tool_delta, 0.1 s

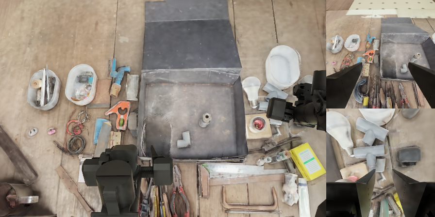R 358 816 220, -2 97 22, 98 7 -21, 31. L -102 617 87, -2 66 75, 100 1 1, 86. Camera 895, -5 96 29, 100 5 0

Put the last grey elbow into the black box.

R501503502500500500499 L500500500500500500500
